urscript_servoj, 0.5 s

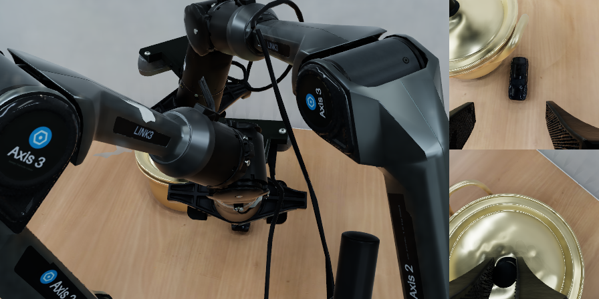R joints 38 118 -97 1 52 -1, 376 171 101, 28 25 -93, 67 -75 0, 22. L joints -37 75 -27 50 31 -83, 259 77 74, 57 7 -82, 12 -99 0, 70. Camera -269 -5 590, 77 15 -62, 19 -98 0
servoj([0.6556, 2.0679, -1.6933, 0.0148, 0.9065, -0.0198]) # right
rq_move(199) # right
servoj([-0.6507, 1.3051, -0.4707, 0.8757, 0.5361, -1.4448]) # left
rq_move(75) # left

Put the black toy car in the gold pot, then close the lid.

servoj([0.6010, 1.9830, -1.8265, 0.0278, 1.1237, -0.0510]) # right
rq_move(255) # right
rq_move(76) # left
